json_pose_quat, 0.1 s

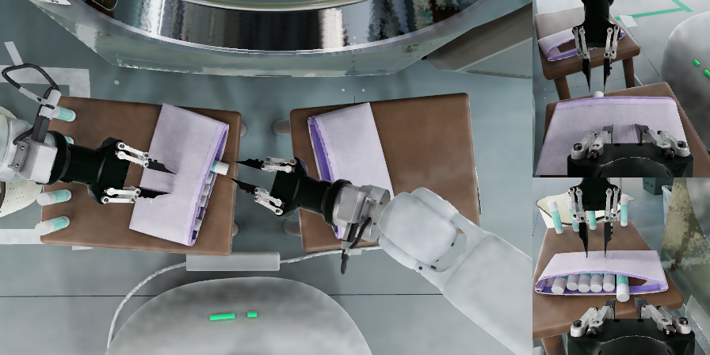R 441 3 268, 24 80 -55, 96 -29 0, 26. L 424 113 287, -20 -68 -71, -96 29 0, 30. Camera 452 -2 956, -3 -6 -100, 0 -100 6
{"right": {"position": [0.441, 0.003, 0.268], "rotation": [0.283, -0.707, -0.524, -0.382], "gripper": 0.026}, "left": {"position": [0.424, 0.113, 0.287], "rotation": [0.306, 0.551, -0.741, 0.230], "gripper": 0.030}}

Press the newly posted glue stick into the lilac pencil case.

{"right": {"position": [0.438, 0.002, 0.267], "rotation": [0.283, -0.706, -0.526, -0.381], "gripper": 0.025}}
